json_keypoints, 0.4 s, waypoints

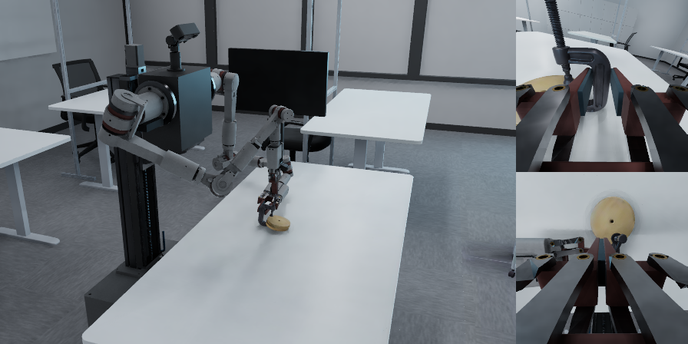R 400 10 137, 1 0 -100, 0 -100 0, 0. L 357 -6 64, -2 -99 -12, -98 -1 19, 21. Camera 954 -1671 865, -33 88 -34, 94 35 0
{"right": {"points": [398.4, 10.1, 257.0, 399.9, 19.7, 136.9, 399.9, -0.3, 137.0]}, "left": {"points": [359.1, 112.6, 78.7, 336.8, -6.6, 68.1, 377.5, -6.3, 60.1]}}

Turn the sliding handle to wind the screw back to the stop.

{"right": {"points": [379.0, -1.5, 261.2, 380.2, 7.7, 141.1, 380.3, -12.3, 141.2]}, "left": {"points": [359.0, 112.6, 78.7, 347.4, -6.6, 66.0, 367.0, -6.4, 62.2]}}
